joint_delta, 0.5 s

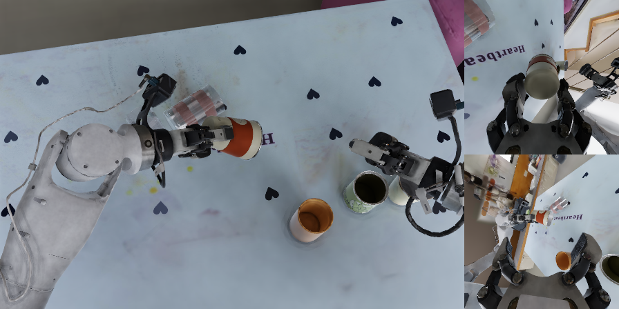R joints -76 -68 104 -109 -7 5 72, 464 -200 275, 59 76 -26, 29 -51 -81, 120. L joints 46 -67 -56 -80 -1 15 -57, 521 32 192, 30 -79 -54, -12 -59 80, 61. Camera 228 21 904, 34 -2 -94, -6 -100 0

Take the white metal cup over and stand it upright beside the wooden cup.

R540478427615627545497500 L630480396450376441548460
